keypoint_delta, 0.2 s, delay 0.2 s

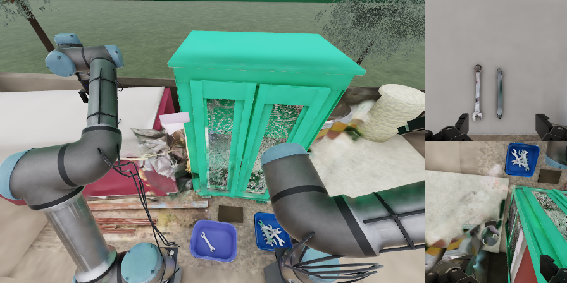R 592 331 351, 1 87 49, -100 2 -1, 87. L -538 492 685, 0 100 -2, 100 0 7, 87. Camera 1327, 0 73 68, 100 0 0

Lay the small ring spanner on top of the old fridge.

done
